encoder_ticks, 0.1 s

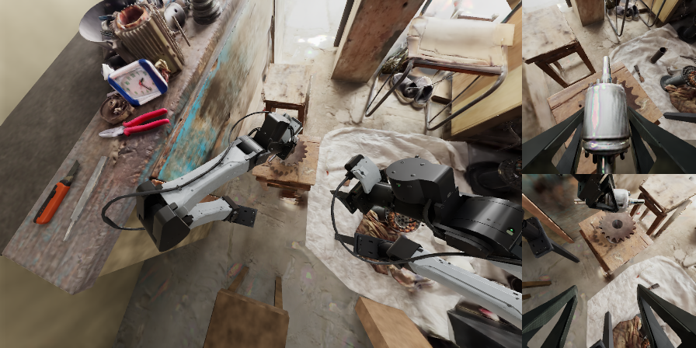R joints 56 62 62 -50 -1 -1, 165 -64 230, 34 53 -77, 84 -54 0, 81. L joints -31 74 52 -25 -1 0, 311 127 163, 59 -34 -73, -50 -86 0, 54. Camera 19 104 683, 26 17 -95, 23 -97 -11
2686,2758,2750,1480,2041,2032,81,1697,2891,2635,1766,2040,2043,54

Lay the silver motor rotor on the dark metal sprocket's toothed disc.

2686,2758,2750,1480,2041,2032,80,1695,2910,2621,1812,2048,2048,13
